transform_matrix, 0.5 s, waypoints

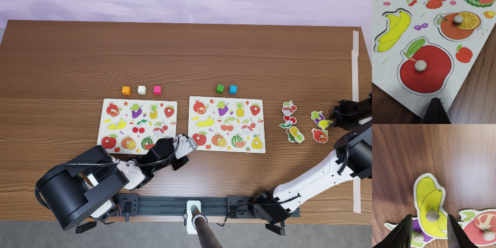R 308 -564 29, 2 5 -100, -99 14 -1, 30. L 204 -21 18, 42 -70 -58, -86 -51 0, 0. Camera 60 0 795, 29 -1 -96, 1 -100 1
right matrix: -0.140 -0.990 0.015 0.308 -0.989 0.141 0.047 -0.564 -0.049 -0.009 -0.999 0.029; gripper: 0.030
left matrix: 0.293 -0.861 0.416 0.204 -0.503 -0.509 -0.698 -0.021 0.813 -0.005 -0.582 0.018; gripper: 0.000

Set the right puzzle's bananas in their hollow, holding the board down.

right matrix: -0.145 -0.989 0.020 0.306 -0.988 0.146 0.056 -0.562 -0.058 -0.011 -0.998 0.020
left matrix: 0.334 -0.856 0.394 0.197 -0.555 -0.516 -0.652 -0.010 0.762 0.000 -0.648 0.002
